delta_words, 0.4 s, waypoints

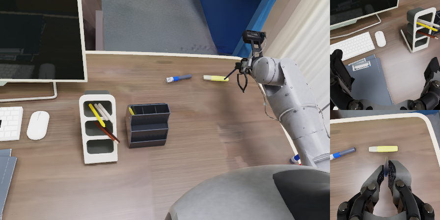R 406 641 716, -5 64 76, 100 0 6, 6. L -300 470 284, 17 56 81, 98 -3 -19, 121. Camera 835, 14 80 58, 98 -18 0

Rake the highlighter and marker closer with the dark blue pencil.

R right 1 down 3 away 12 tipaway 0 close 6
